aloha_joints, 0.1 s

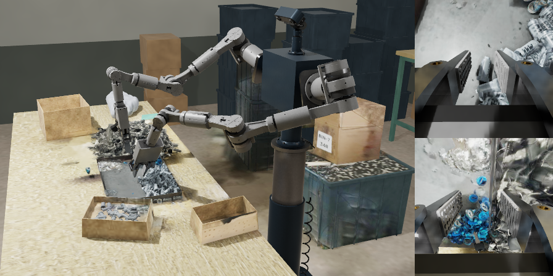R joints -35 85 109 -54 7 113 1, 589 -308 75, -9 0 -100, 0 -100 0, 47. L joints 9 106 -38 -29 -78 54 36, 580 -107 40, 14 -55 -82, -99 -15 -6, 29. Camera 942 1674 845, -32 -88 -34, -94 35 0
[0.157, 1.851, -0.666, -0.504, -1.358, 0.942, 0.626, 0.36, -0.618, 1.490, 1.900, -0.950, 0.122, 1.977, 0.021, 0.59]

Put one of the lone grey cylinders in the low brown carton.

[0.152, 1.858, -0.663, -0.493, -1.358, 0.944, 0.619, 0.37, -0.618, 1.490, 1.900, -0.950, 0.122, 1.977, 0.021, 0.58]
